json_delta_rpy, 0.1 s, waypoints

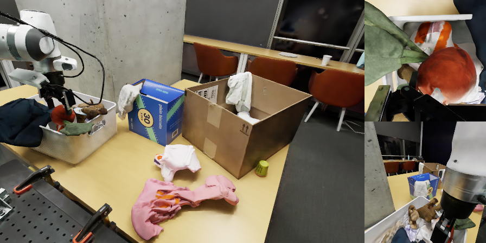R 510 309 196, -1 1 -100, -17 99 1, 89. Camera 169 -445 612, 73 43 -52, 54 -84 7

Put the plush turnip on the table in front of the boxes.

{"arm": {"position": {"x": 3.1, "y": -1.1, "z": -9.0}, "rotation": {"roll": -0.5, "pitch": -0.3, "yaw": -0.4}}}
